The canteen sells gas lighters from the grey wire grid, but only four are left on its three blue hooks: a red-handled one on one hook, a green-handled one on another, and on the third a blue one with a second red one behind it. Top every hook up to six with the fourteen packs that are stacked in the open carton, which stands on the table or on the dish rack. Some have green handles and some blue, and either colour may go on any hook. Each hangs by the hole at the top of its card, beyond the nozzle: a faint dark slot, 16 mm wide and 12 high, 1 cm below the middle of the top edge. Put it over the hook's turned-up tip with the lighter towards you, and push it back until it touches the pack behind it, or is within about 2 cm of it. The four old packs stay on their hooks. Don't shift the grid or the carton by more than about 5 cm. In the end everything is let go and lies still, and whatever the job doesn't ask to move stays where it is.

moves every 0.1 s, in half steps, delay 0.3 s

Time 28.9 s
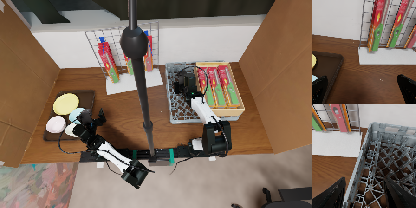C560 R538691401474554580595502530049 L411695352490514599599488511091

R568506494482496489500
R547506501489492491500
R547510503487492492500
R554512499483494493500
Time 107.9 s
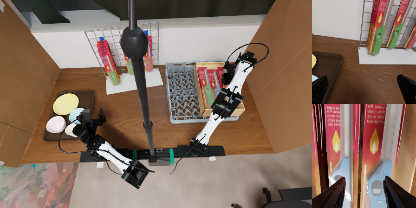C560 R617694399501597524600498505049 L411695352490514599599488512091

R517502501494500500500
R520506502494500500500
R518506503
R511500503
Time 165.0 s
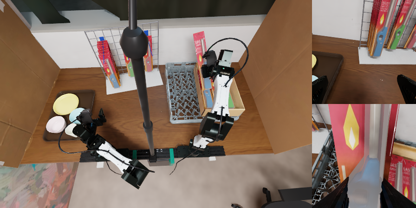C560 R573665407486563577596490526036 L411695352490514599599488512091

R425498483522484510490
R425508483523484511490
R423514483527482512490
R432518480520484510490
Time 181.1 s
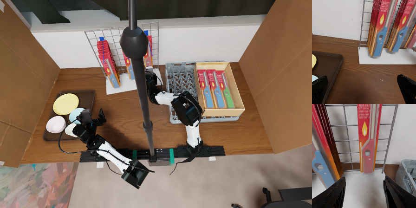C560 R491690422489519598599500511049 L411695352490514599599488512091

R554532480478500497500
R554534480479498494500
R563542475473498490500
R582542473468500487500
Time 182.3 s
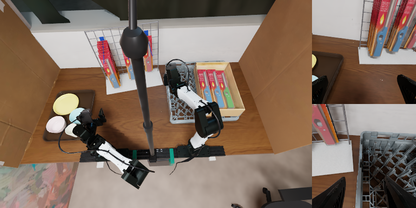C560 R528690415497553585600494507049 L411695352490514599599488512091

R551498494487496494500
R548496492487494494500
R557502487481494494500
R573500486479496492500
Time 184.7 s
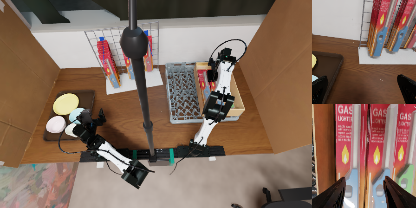C560 R595691404507595531599491505049 L411695352490514599599488512091

R529538499480500503500
R527538498482500502500
R520536497484500501500
R520538496482500504500
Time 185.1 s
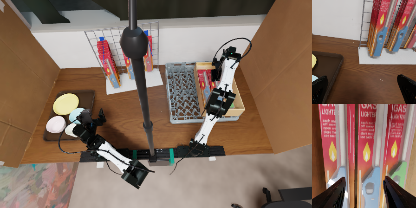C560 R601692404506597523600493504049 L411695352490514599599488512091

R518540492480500504500
R521542493478502505500
R515540495482500504500
R510538499486500503500
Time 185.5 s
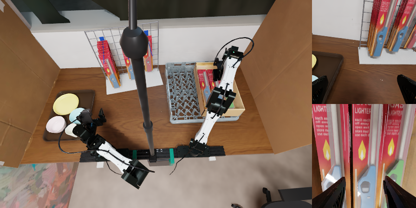C560 R603692403505598519600494503049 L411695352490514599599488512091

R508536497488498502500
R505534496488498502500
R505536496488498502500
R505536496488498502500
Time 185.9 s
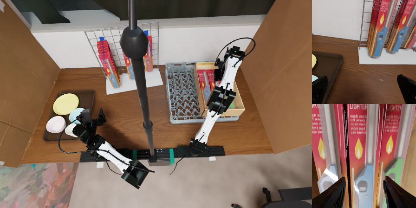C560 R605693403504599516600495502049 L411695352490514599599488512091

R505532496488498502500
R503520495492500501500
R504508499
hold
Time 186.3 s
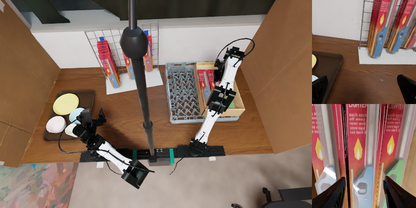C560 R605696403504599513600496503049 L411695352490514599599488512091

hold
hold
hold
R501516478491502505505
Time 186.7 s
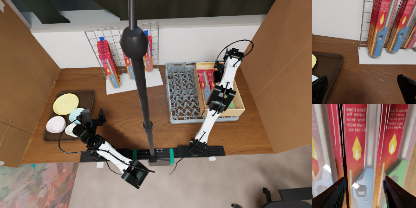C560 R606698403504599510600496503049 L411695352490514599599488512091

R503532457484506509505
R501536453480506511500
R494524458484504509500
R492506477493502504500
R491504484
R492498488
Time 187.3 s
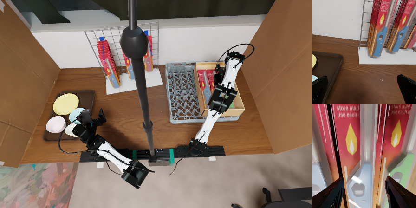C560 R607702398501600503600499501054 L411695352490514599599488512091

R492496488
R492494490
R492494490
R494492494
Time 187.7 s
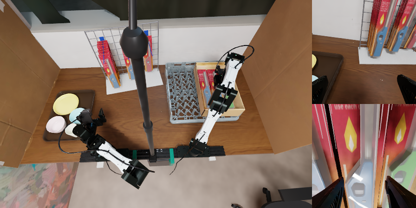C560 R607704397500600501600500500054 L411695352490514599599488512091

R494490496
R499502503
R502518506504500499500
R502530506
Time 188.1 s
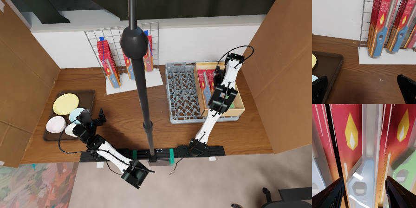C560 R607704396499600500600501500054 L411695352490514599599488512091

R501530504
R501518504
R502508506
R498502501
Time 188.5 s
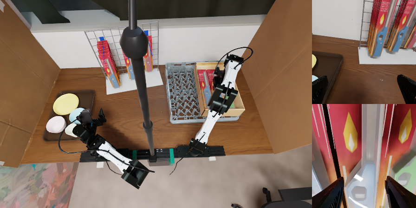C560 R607707396499600501600501500054 L411695352490514599599488512091

R496502495498500501500
R497500497498500501489
R498498501500500500489
R499500503500500500494
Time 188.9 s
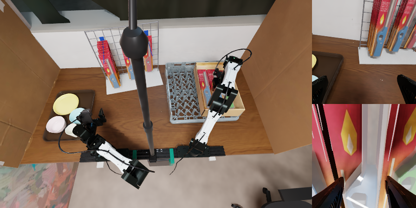C560 R607709396499600500600501500054 L411695352490514599599488512091

R499500503
hold
hold
R501500504502500499460
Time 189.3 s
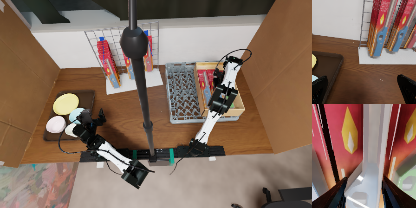C560 R606709395499600500600501500044 L411695352490514599599488512091

R501500504500500500460
R501500502500500500465
R501498504502500499465
R502500506502500499465
R504494511500500500490
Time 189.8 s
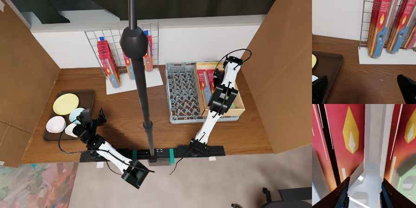C560 R606709395499600500600501500036 L411695352490514599599488512091

R508490518496500501490
R511454522511500494490
R510434518522500489490
R505430509523500488490
R502420506525500487490
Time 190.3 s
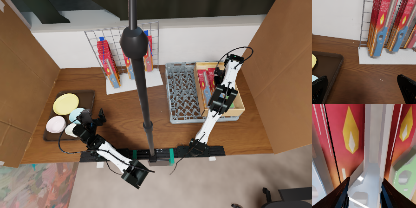C560 R607705396499600500600501500036 L411695352490514599599488512091

R503416508527500487490
R503422509526500489490
R473428513524498496490
R441428513522494501490
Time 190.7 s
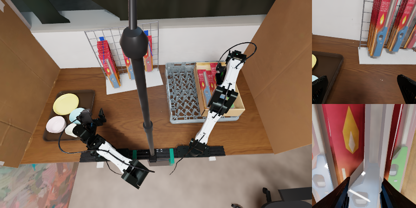C560 R607696397504600509600496500036 L411695352490514599599488512091

R416444515519492506490
R401460520518490511490
R401476518515490512490
R429494509506496513490
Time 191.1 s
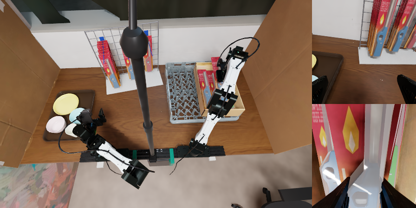C560 R604687397506598518600493501036 L411695352490514599599488512091

R431502508502496512490
R423502511502494512490
R407498512504492513490
R423494511506494511490
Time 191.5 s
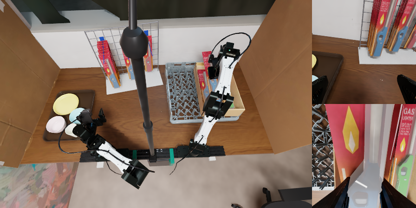C560 R590682400502597525600496507036 L411695352490514599599488512091

R429500513502494512490
R426508518499494511490
R411514525498492513490
R426516525497494511490
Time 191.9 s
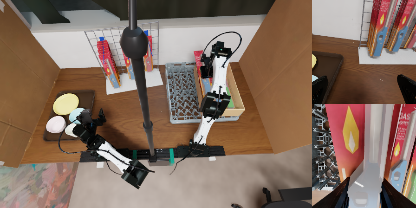C560 R578682402497597526599500513036 L411695352490514599599488512091

R428516524497496511490
R423514523497496511490
R409512524500494513490
R425510521499494511490
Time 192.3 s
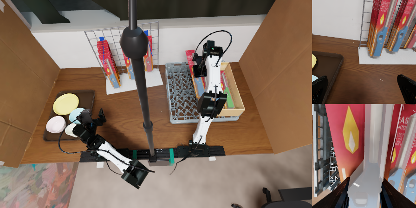C560 R567682404492596525598503518036 L411695352490514599599488512091

R426516518499496511490
R423524515497496509490
R409532511495496510490
R426536506492496509490
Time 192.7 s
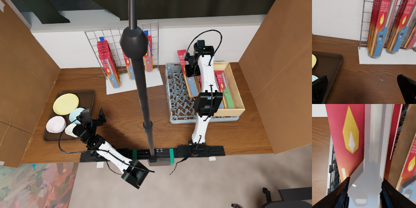C560 R555683406488596525597507523036 L411695352490514599599488512091

R429528501497498509490
R425518497501500510490
R411504492508498510490
R433492489507498508490
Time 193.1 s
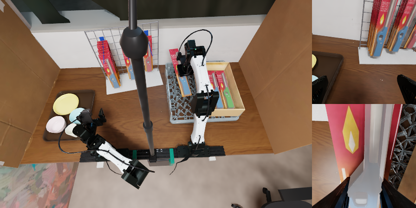C560 R543683407484595527596509527036 L411695352490514599599488512091

R437494487511500507490
R432508493513502506490
R423522490511502503490
R419532485514502504490
